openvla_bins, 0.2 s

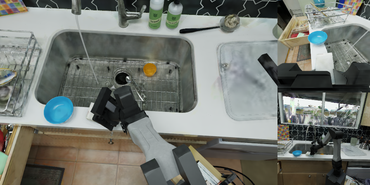R -138 94 742, -79 -1 61, 32 -85 41, 56. Camera 996, 0 -41 -91

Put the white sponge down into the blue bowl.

123 111 107 129 127 128 54
